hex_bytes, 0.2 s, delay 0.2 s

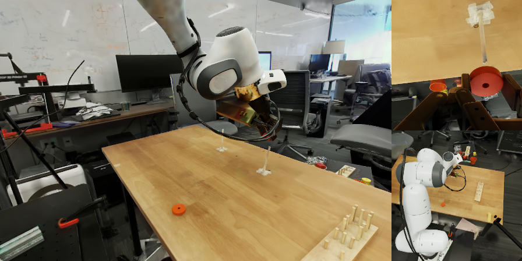R 226 214 597, 41 86 30, -48 -7 87, 35. Camera 367, -1 30 95, 100 5 0

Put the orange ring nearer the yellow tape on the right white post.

7ED81A8017FA7FC7F9FFF
